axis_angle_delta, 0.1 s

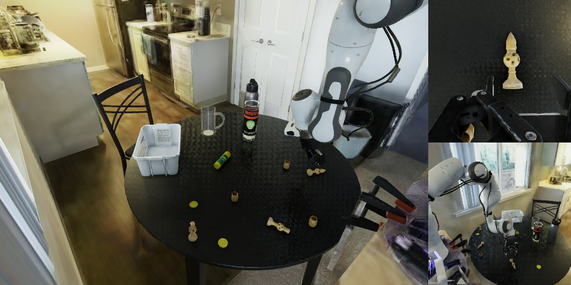R 466 -183 78, -17 -35 -92, -91 42 1, 69. Camera 90 678 722, 65 -52 -55, -63 -78 1

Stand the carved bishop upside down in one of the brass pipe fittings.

position: 0.6 0.3 -2.6; rotation: -0.93 0.36 0.08 11.4; gripper: 6.9
